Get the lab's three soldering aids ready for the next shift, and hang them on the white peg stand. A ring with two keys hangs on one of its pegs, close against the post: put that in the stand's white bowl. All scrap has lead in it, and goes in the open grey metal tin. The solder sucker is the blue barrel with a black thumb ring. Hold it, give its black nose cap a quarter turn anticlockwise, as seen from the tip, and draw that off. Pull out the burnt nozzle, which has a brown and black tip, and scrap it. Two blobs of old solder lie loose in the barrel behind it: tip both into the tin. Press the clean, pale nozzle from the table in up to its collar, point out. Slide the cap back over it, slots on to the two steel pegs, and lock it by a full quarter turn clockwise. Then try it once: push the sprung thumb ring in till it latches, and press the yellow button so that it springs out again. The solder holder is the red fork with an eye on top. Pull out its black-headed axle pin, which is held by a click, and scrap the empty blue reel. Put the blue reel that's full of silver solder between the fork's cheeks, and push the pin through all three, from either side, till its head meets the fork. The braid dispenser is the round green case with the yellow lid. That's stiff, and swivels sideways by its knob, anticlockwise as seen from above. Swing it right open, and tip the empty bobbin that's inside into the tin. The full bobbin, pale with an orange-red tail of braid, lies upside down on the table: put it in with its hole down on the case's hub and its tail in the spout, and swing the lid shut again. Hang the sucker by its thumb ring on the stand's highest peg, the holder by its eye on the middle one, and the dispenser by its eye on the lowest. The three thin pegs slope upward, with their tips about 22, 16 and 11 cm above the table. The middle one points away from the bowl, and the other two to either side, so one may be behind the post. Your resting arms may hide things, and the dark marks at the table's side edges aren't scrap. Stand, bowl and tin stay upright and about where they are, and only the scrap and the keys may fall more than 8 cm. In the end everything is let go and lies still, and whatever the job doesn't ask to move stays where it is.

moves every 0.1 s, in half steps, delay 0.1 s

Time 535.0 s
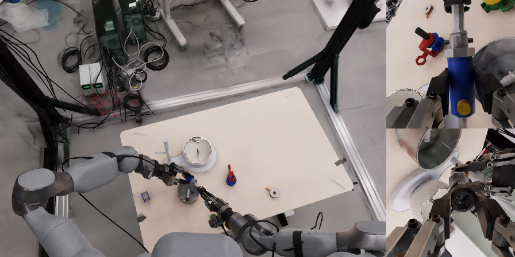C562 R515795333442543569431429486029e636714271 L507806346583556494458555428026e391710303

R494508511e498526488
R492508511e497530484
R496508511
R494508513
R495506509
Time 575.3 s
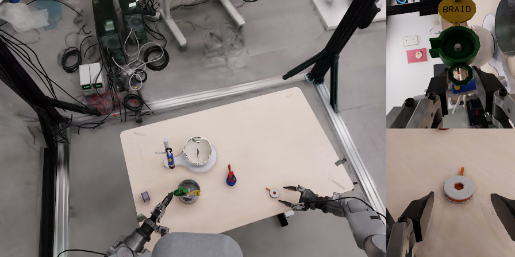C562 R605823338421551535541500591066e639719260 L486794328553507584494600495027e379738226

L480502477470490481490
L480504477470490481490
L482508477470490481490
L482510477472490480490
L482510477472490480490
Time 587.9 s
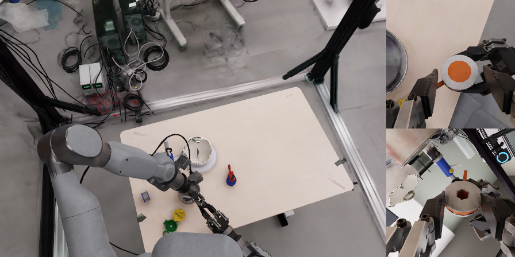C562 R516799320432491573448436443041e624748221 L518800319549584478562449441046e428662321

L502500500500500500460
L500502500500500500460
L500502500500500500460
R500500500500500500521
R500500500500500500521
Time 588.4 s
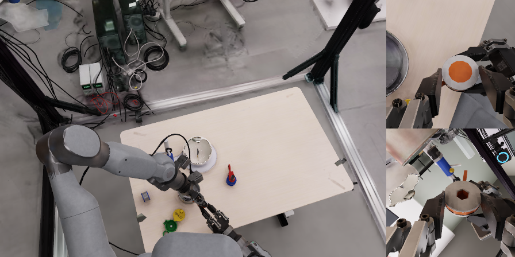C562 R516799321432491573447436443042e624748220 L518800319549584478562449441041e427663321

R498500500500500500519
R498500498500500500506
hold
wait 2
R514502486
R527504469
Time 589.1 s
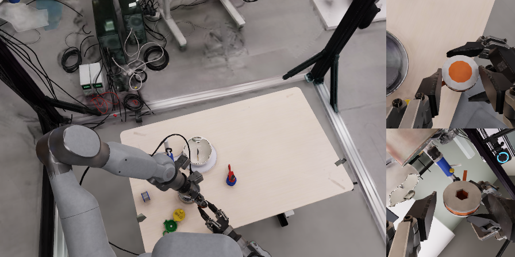C562 R516799320432491573447437443061e624748219 L518800319549584478562449441041e426663321

R534508462
R535506464e498480452
R521504480e485494446 L473510496510504498490
R511506494 L446522493521510494490
R504500501 L443524485517508495490e436518480
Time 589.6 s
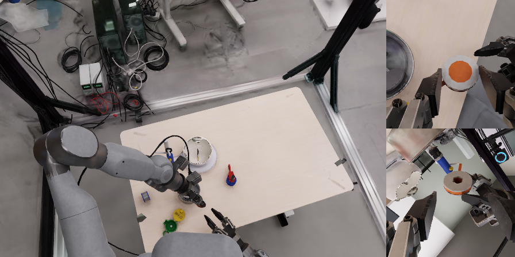C562 R522800313432491573448436443061e624744212 L515801320550585483560452436041e424664320

Re481508471 L444520479517506495490e431520475
Re473510462 L441518475521506492490
R504502501 L442516467517506493490
L443512465519504495490
Re474510468 L442510465525504494490
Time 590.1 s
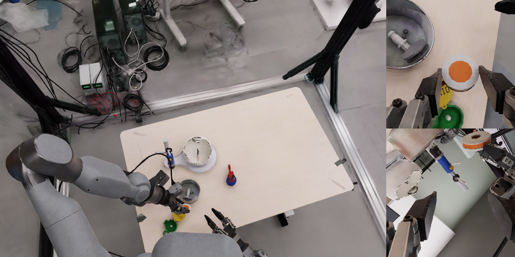C562 R522800313432491573447436443061e621745207 L500806316554584496552463423041e408668314

Re469512459 L455508463517502495490e445516464
R504502501 L461512462519500495490e446528468
L465512461529502491490
Re475508470 L469522446527500493490
Re470510464 L478526453527498493490
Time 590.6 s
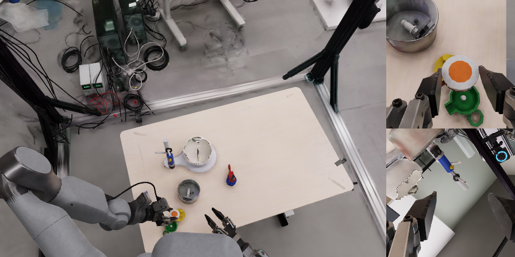C562 R522800313432491573447437443061e618746204 L489809310559579517548482414041e396673307

L490518465513498496490
L491522471510498496490
L497518484521500494490
Re473508472 L492526477516498497490
Re471508472 L495524483506498499490
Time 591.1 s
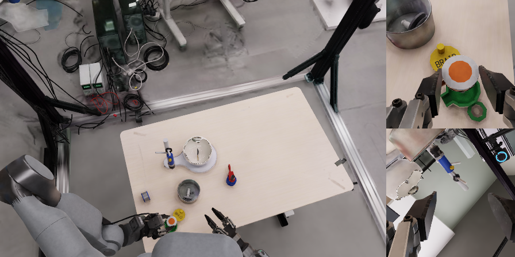C562 R522800313432491573448437443061e615748200 L486814304562572532548498412041e392687306

L499518492e493526495
L500514500e495518495
L498516500502500500490
Re481506481 L500516500
Re478506479 L500514498
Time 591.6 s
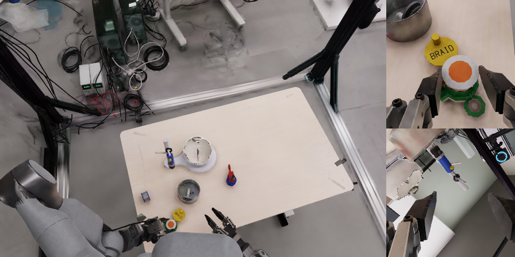C562 R522800313432491573447437443061e613748197 L486818302562571534548500412041e391693306

L502506500
hold
hold
hold
hold
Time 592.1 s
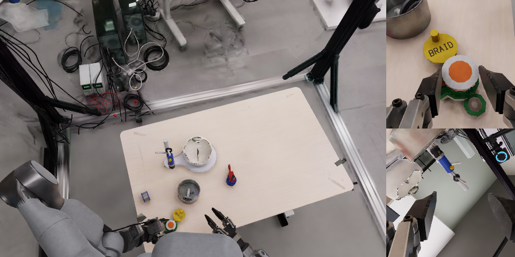C562 R523800313432491573447437443061e611749196 L486820302562571534548500413041e391696306

hold
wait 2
R490504504490494489500 L498512500501500496490
R481508507480490479500 L498522500503500491490
R475494510482488475500 L494526499
R471492509482486475500 L496522501
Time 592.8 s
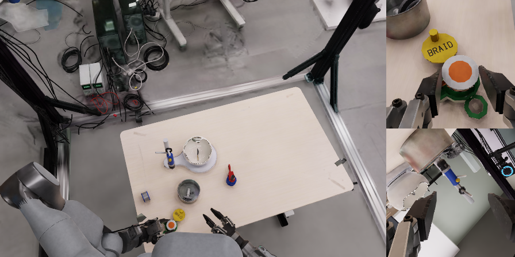C562 R521803314429506570443437448061e615746197 L486822302564568535548499412041e391698306

R471490511482486475500 L500516500e490516489
R472488515482488475500 L500514500e490514487
R472486513482488477500 L498508500
R470486513482488477500
R469486511482486475500 L498504498500500500514
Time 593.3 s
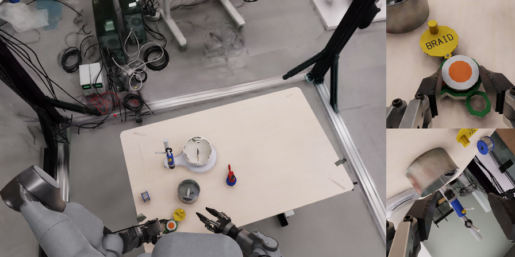C562 R514806316428542555432443455061e621746207 L486825302565568535548499412041e390702305

R467484511484486476500 L498504498500500500514
R466486514484488476500 L496504499498500502512
R463492512482488477500e480554586 L496502501498500502505e490500489
R460492513484488476500e489544617 L489488496e478488477
R460498513484486474500 L480478491
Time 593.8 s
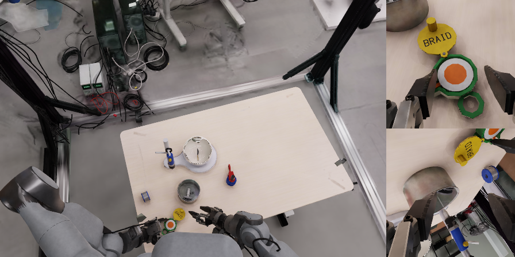C562 R508807316435566539424450458061e618755223 L485825302564568534548499412053e389702303

R451500510484486474500 L479474485
R456510515483486470500e482496687 L479472485
R471504511491490483500e492484621 L487484482502486498500
R494498513501496496500 L492496477505472495500
R504502501 L498504462501468494496
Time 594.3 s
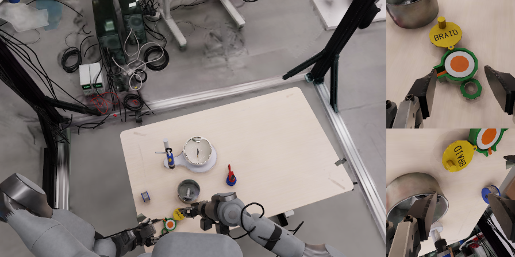C562 R499808318446581523420459456061e616757258 L480820300562567541555501416053e383700296

Re519472527 L498506462499466494500
Re522464535 L500504465501470494494e489576459
R505502503 L501506467499474496500e493568461
L500506476500480498500
Re517466532 L505502479499486496500
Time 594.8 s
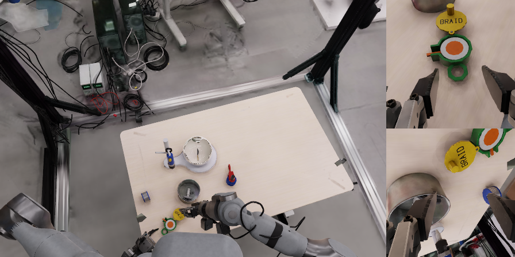C562 R499808318446581523420459456061e619752262 L477822294550564558575501434048e381717288

Re521456541 L503502483499486496500
R505500503 L500504486502486498500
L501504484502486498500e498542464
Re515466528 L502506486500488498500e491532459
Re513466528 L499504492500494500500
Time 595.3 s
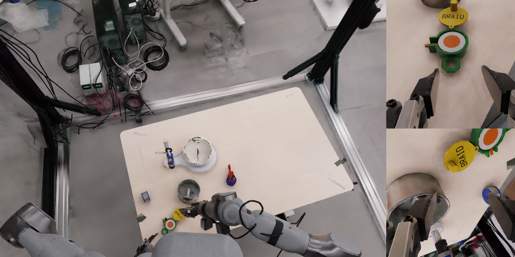C562 R499808318446581523420459456061e621748266 L477823290543562565583500445047e382727284

R504500501
hold
hold
hold
hold
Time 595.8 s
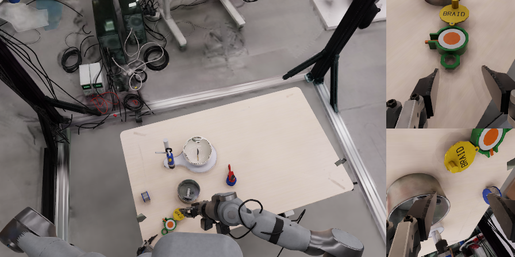C562 R499808318446581523420459456061e622745269 L477823289542562566584500446047e381728281

hold
hold
hold
hold
R490504504495500493479 L499506516500508500500
